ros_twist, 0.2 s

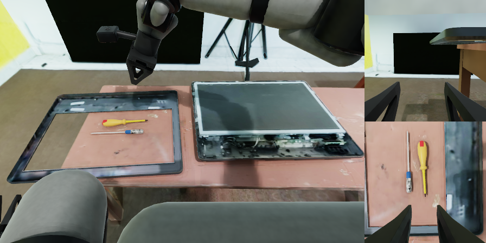R 495 189 187, -3 43 -90, 100 3 -1, 29. L 246 560 -56, 95 4 32, 5 -100 -1, 51. Base. Camera 63 61 482, 67 -1 -74, 0 -100 1

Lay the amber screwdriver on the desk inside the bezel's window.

right_twist: {linear: {x: 0.156, y: -0.119, z: 0.048}, angular: {x: 0.47, y: 0.16, z: -0.47}}
right_gripper: {position: 0.030}
left_twist: {linear: {x: 0.000, y: 0.000, z: 0.000}, angular: {x: 0.00, y: 0.00, z: 0.00}}
left_gripper: {position: 0.052}
cmd_vel: {linear: {x: 0.000, y: 0.000}, angular: {z: 0.00}}
